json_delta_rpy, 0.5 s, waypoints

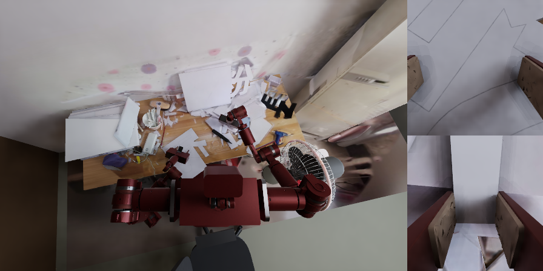R 502 -125 27, 19 -9 -98, -42 -91 1, 26. L 311 212 20, 53 -20 -82, -35 -94 0, 74. Camera 35 49 1277, 29 1 -96, -1 -100 -1

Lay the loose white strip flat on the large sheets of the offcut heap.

{"right": {"position": {"x": 0.4, "y": -0.1, "z": -3.2}, "rotation": {"roll": 0.1, "pitch": 0.0, "yaw": -0.1}, "grip": 0.21}, "left": {"position": {"x": -0.3, "y": 0.3, "z": 0.0}}}
